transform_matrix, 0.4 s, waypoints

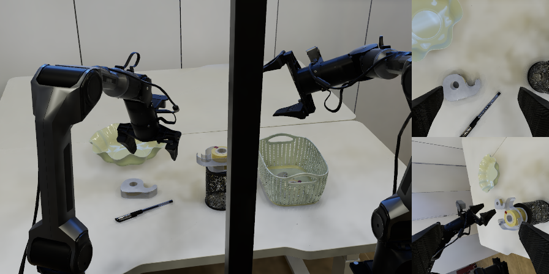R 331 -133 292, 45 78 -43, -16 -40 -90, 99. L 382 136 128, 35 -17 -92, -42 -91 1, 99. Camera -709 145 737, 88 -11 -47, -12 -99 0
right matrix: 0.878 -0.165 0.450 0.331 -0.476 -0.404 0.781 -0.133 0.053 -0.900 -0.433 0.292; gripper: 0.099
left matrix: 0.838 -0.421 0.349 0.382 -0.386 -0.907 -0.168 0.136 0.387 0.007 -0.922 0.128; gripper: 0.099

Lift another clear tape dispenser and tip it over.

right matrix: 0.878 -0.165 0.449 0.331 -0.475 -0.404 0.782 -0.133 0.052 -0.900 -0.433 0.292; gripper: 0.100
left matrix: 0.925 -0.157 0.345 0.379 -0.148 -0.988 -0.054 0.180 0.349 -0.001 -0.937 0.077; gripper: 0.100
